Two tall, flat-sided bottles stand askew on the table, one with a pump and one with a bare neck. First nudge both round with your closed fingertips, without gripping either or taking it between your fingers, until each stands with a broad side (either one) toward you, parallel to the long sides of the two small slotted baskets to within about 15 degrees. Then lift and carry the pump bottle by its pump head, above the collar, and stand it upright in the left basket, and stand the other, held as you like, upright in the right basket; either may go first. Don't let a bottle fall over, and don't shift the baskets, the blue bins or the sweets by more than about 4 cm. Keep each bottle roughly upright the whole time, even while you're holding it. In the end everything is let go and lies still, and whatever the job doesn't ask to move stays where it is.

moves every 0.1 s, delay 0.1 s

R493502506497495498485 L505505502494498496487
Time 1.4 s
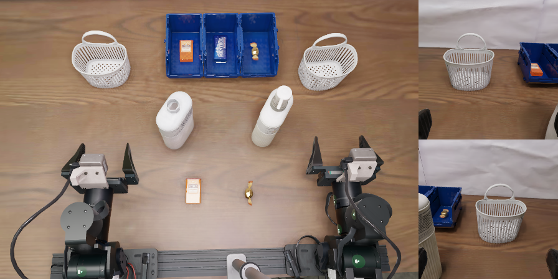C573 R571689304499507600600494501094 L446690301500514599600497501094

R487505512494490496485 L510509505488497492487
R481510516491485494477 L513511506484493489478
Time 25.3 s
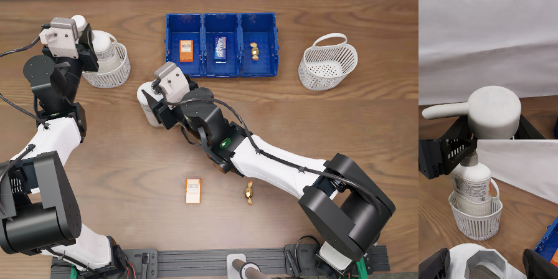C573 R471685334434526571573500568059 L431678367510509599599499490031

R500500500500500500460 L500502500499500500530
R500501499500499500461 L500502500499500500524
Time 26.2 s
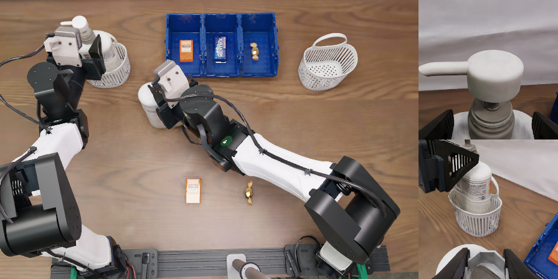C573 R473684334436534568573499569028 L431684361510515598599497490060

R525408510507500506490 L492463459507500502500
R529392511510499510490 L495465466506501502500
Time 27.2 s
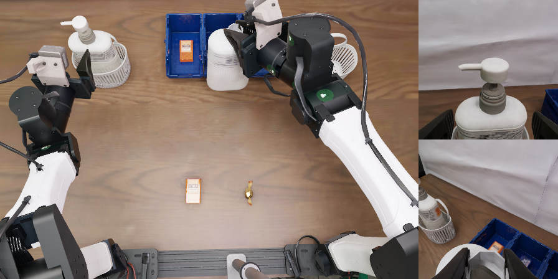C573 R518653350438530572577505564028 L429674349510510599600498490060

R559484501506492500490 L500497499
R558482501507491500490
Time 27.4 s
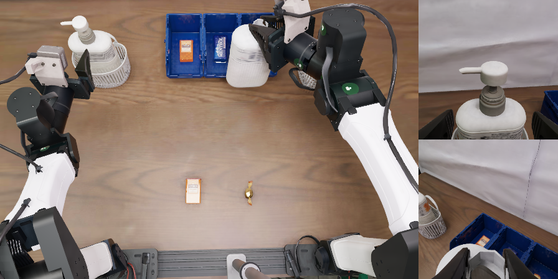C573 R530654352438531572577507564028 L429674348510510599599498490060

R557479503509491500490
R556477507510491499490
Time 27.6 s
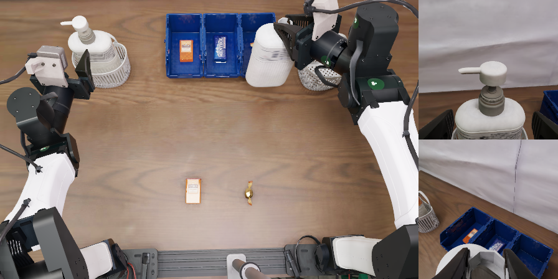C573 R542654353437531571577508564028 L429674348511510599599498490060

R556479512510491499490
R556483513509491498490
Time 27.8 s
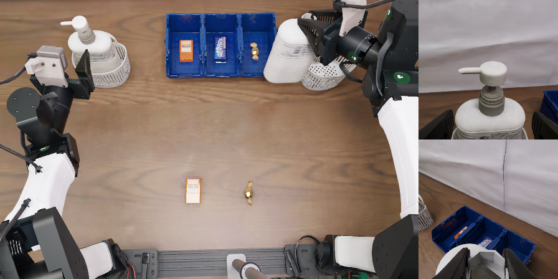C573 R553653356437530571576508564028 L429673348511510599599498490060

R557485515509491498490
R557485516510491498490
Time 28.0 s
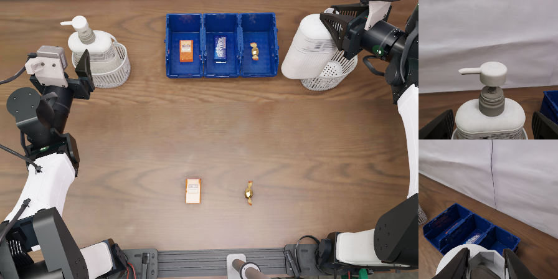C573 R564654359436531571576510564028 L429673348511509599599498490060

R547484514511492497490
R537485510511492497490
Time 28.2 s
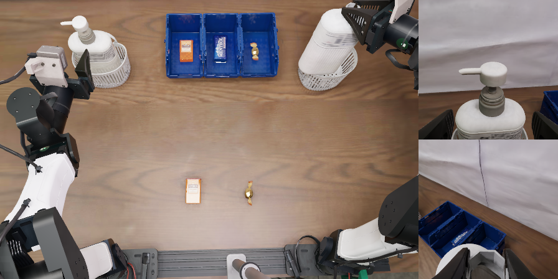C573 R575655363436530570576510565028 L429673348511509599599498490060

R518483504510492497490
R505482501510493497490
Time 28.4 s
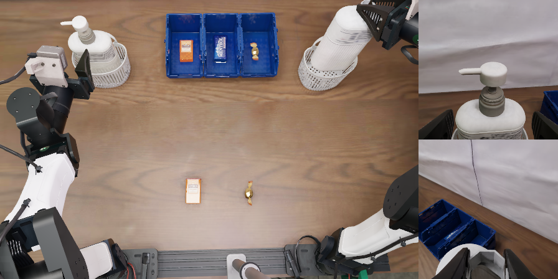C573 R580655364434529570574510566028 L429673348511509599599498490060

R498482499509494497490
R497483499508495498490
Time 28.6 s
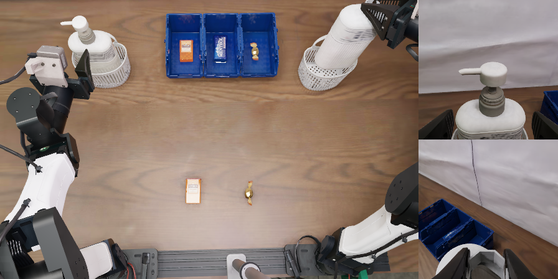C573 R580654364433528569573508568028 L429673348511509599599498490060

R498484500507496498490
R499486500507497498490
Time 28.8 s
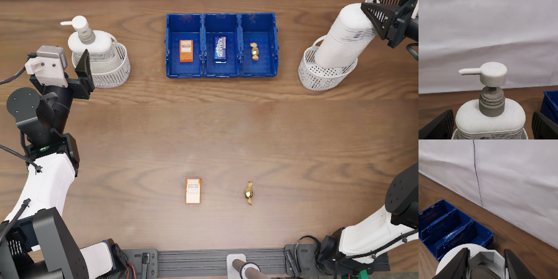C573 R580653364433527569572507569028 L429673348511509599599498490060

R499489500505498498490
R500494500503498499490
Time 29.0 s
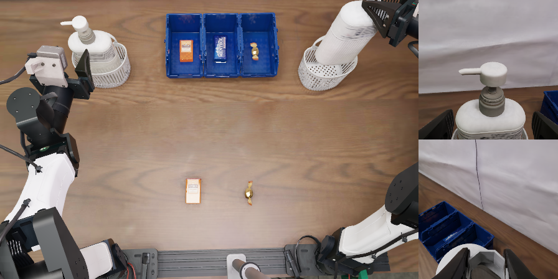C573 R579652364432526568571505570028 L429673348511509599599498490060

R501495500503499499490
hold
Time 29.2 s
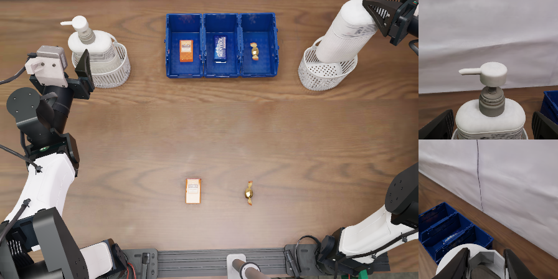C573 R579650364431525568571502571028 L429673348511509599599498490060

R501502500
R501502500
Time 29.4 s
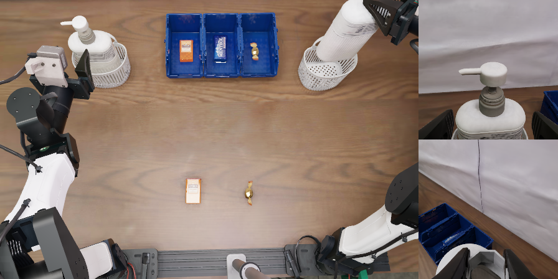C573 R579650364431525568571502571028 L429673348511509599599498490060

R501503500
R501503500
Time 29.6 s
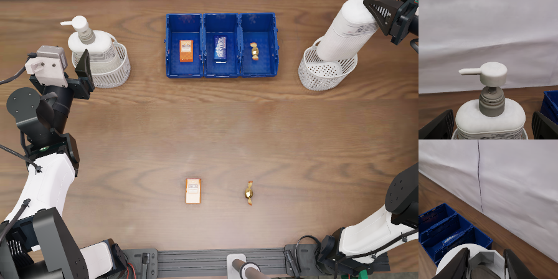C573 R580650364431524568571501571028 L429673348511509599599498490060

R501503500
R500503500
R500503500
R500503500
R500503500
R501515498498501499490
R503527497496501498490
R503538497497501498490
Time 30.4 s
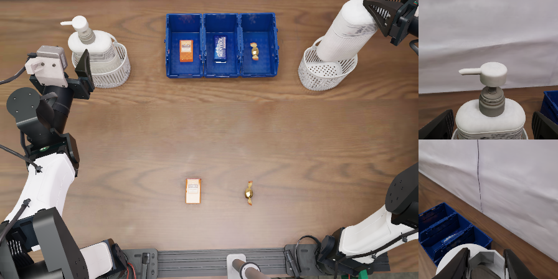C573 R580654364431526568571503571028 L429673348511509599599498490060

R502540499
R501543500
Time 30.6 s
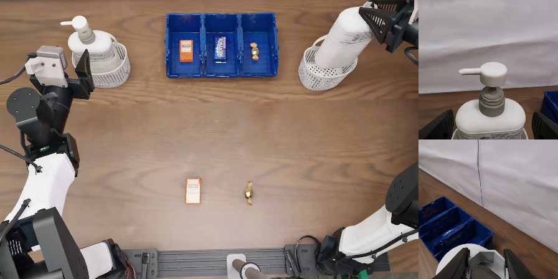C573 R580662363431526568571502571028 L429673348511509599599498490060

R500541500
R500529500
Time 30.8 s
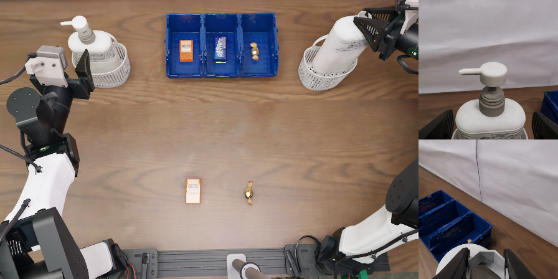C573 R580667363432526568571501571028 L429673348511509599599498490060

R500528501499500500490
R500526501
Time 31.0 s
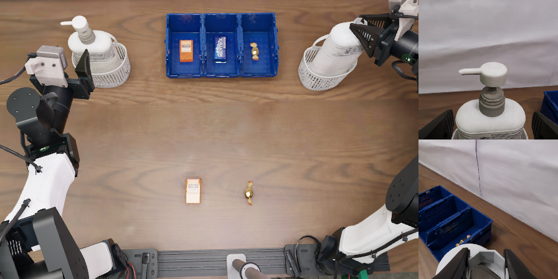C573 R580671363432526568571501570028 L429673348511509599599498490060

R500527501
R499525500498500502490
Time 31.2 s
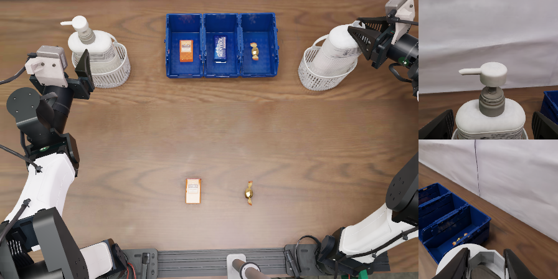C573 R580675363432526568571501570028 L429673348511509599599498490060

R499520500
R499516499
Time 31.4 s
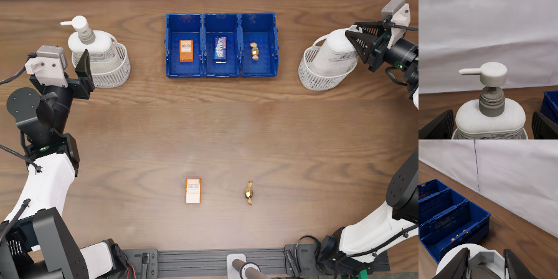C573 R580678364432525569571500570028 L429673348511509599599498490060

R499514499498500502490
R499513500
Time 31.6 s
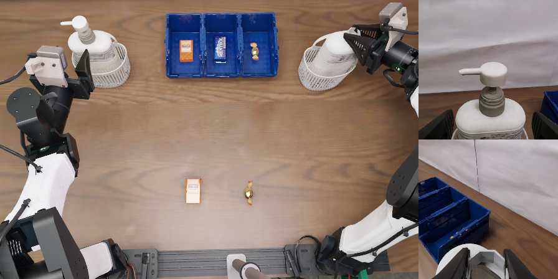C573 R580679364432525569571499570028 L429673348511509599599498490060

R499513499498500503490
R498513499497500503490
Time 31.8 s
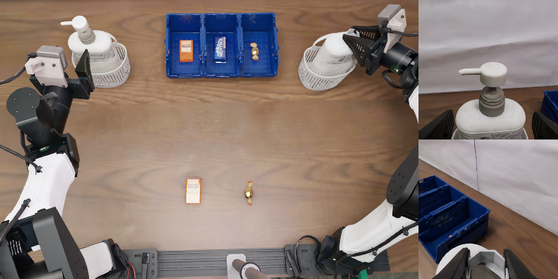C573 R580681364432525569571499570028 L429673348511509599599498490060

R498512499497500503490
R498508499497500502490
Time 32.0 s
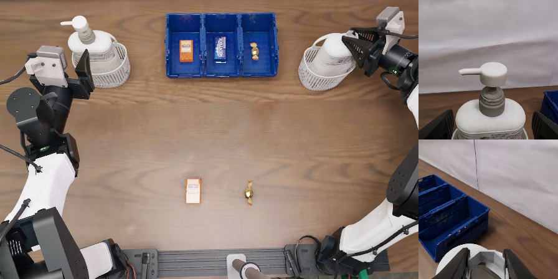C573 R580682364432525569571499570028 L429673348511509599599498490060

R498506499498500502490
R498504499
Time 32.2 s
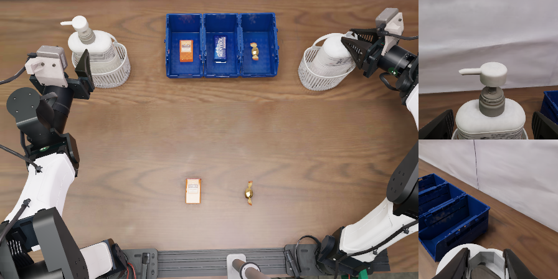C573 R580683364432525569571499570028 L429673348511509599599498490060

R498504499498500502490
R498504499497500502490
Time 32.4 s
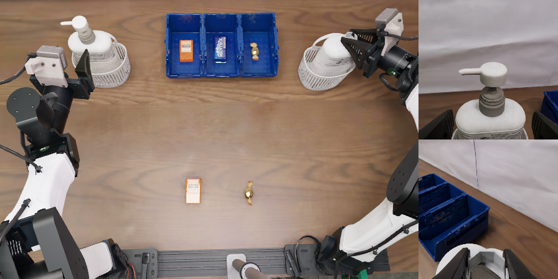C573 R580683364432525569571499570028 L429673348511509599599498490060

R498503499498499502490
R498503499
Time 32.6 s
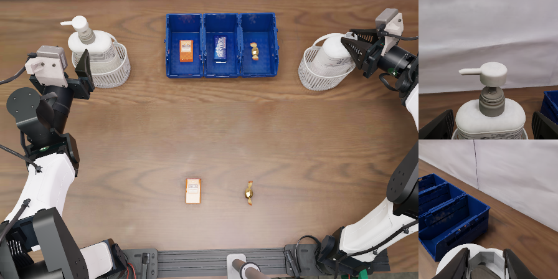C573 R580683364432525569571500570028 L429673348511509599599498490060

R498503499
R499502499
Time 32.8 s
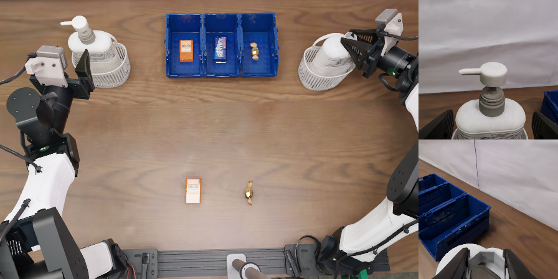C573 R580684364432525569571501570028 L429673348511509599599498490060

hold
hold
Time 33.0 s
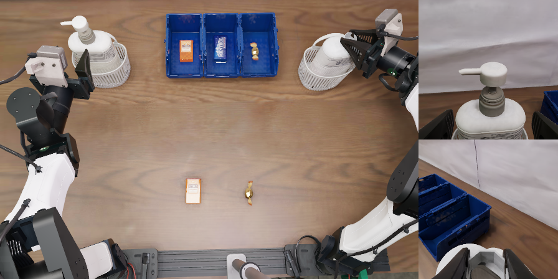C573 R580683364431525569571501571028 L429673348511509599599498490060

R500501500499500500533
R500501500499500500533
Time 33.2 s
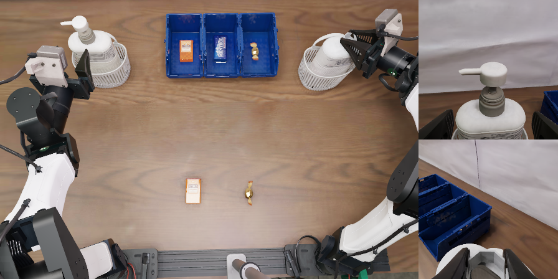C573 R580684363431524568571502571034 L429673348511509599599498490060

R500501501499501500525
R501500502
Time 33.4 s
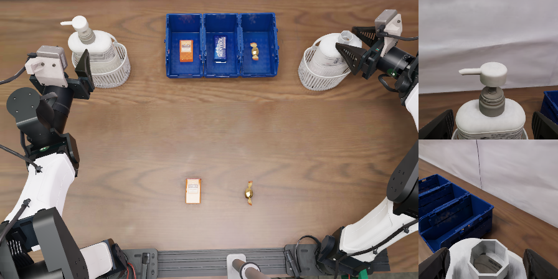C573 R580684363431525568570503571059 L429673348511509599599498490060

R501500502
R501500502
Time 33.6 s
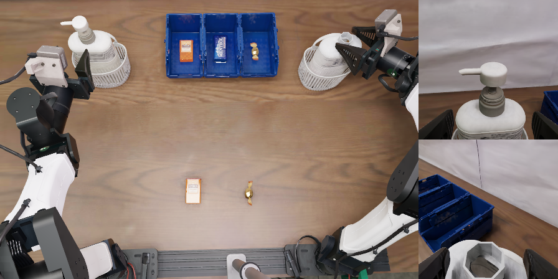C573 R580684363431525568570503571059 L429673348511509599599498490060

R506487497
R510474493
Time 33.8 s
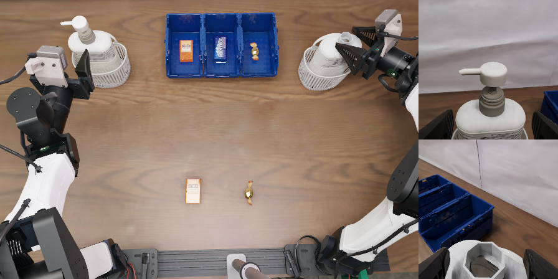C573 R580684363430525567570505571059 L429673348511509599599498490060

R522464482503501498500
R532457471507500496500
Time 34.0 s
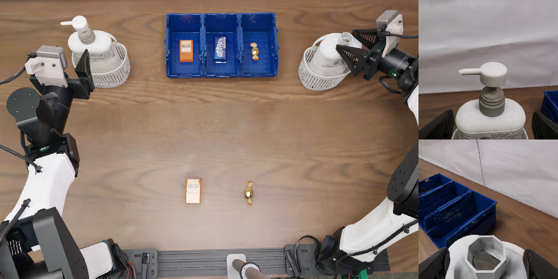C573 R582684360431528566571513569059 L429673348511509599599498490060

R533454470511499494500
R527453474515497492500
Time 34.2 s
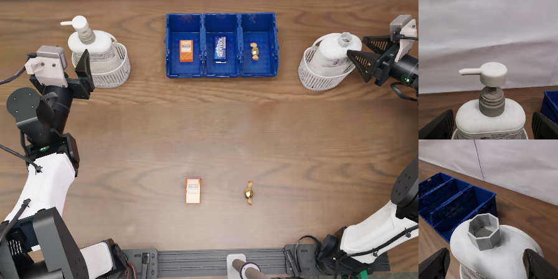C573 R589682355432529567573517566059 L429673348511509599599498490060

R512460484516496492500
R503467492515496492500
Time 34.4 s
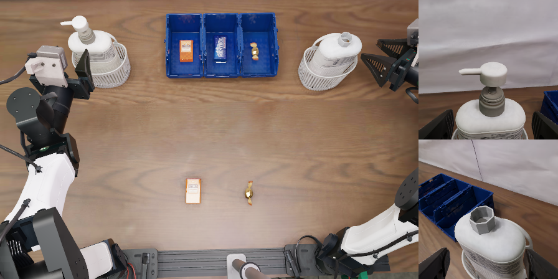C573 R593679352432528568573514567059 L429673348511509599599498490060

R498472496512496494500
R498474497510497494500
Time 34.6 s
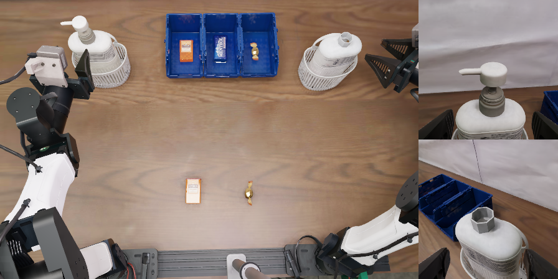C573 R593678352432527568572511568059 L429673348511509599599498490060

R498475498509498495500
R499476498508498495500
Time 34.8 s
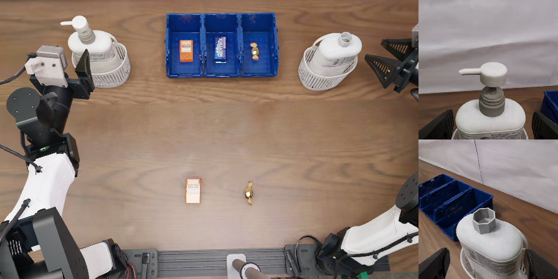C573 R592677352431527568572509569059 L429673348511509599599498490060

R499478498507498496500
R500485499505499497500
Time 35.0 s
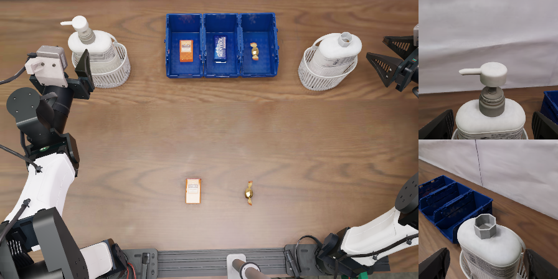C573 R592673352431525568571504570059 L429673348511509599599498490060

R500495499
hold
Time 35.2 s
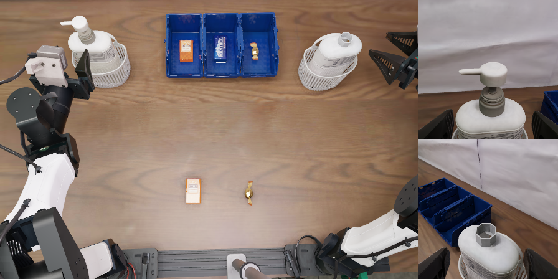C573 R592671351431524568571502571059 L429673348511509599599498490060

R501503500
R501503500
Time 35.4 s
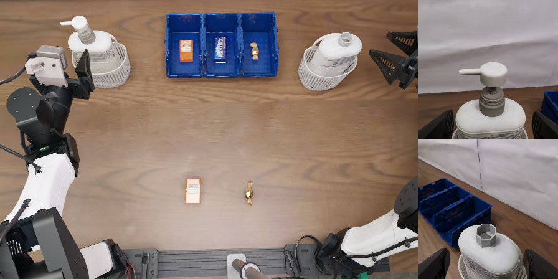C573 R592671351431524568571502571059 L429673348511509599599498490060

R501503500
R501503500
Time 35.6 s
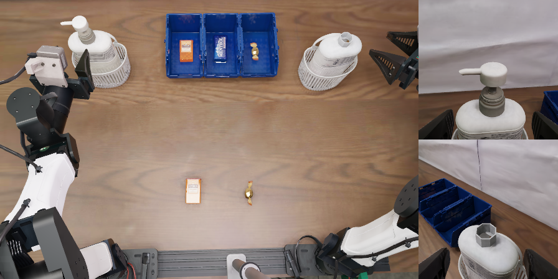C573 R592671351431524568571502571059 L429673348511509599599498490060

R500502500
R500503500
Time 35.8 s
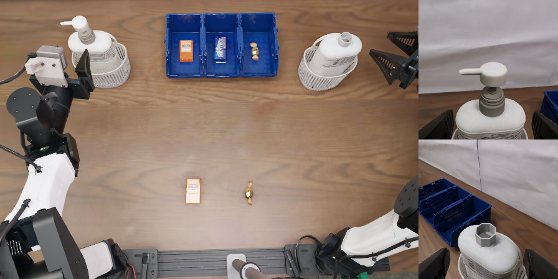C573 R592671351431524568571502571059 L429673348511509599599498490060

R500502500
R500502500
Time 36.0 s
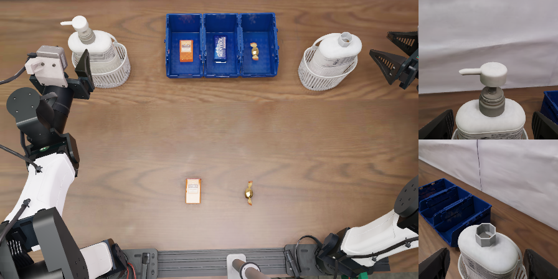C573 R592671351431524568571502571059 L429673348511509599599498490060

R500502500
R500502500
